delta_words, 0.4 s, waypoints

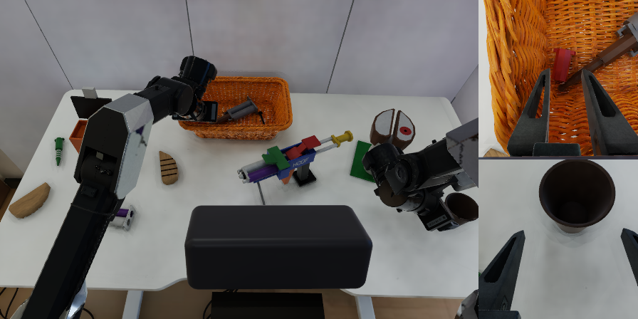R 429 615 330, 79 59 16, 20 0 -98, 84. L -104 624 606, 4 80 60, 100 1 -9, 29. Camera 694, 0 80 59, 100 0 0

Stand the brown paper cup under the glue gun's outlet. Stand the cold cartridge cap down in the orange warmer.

R right 47 down 31 away 6 cw 1 close 7 L left 33 up 52 near 74 tipnear 8 cw 10 tipleft 9 open 15
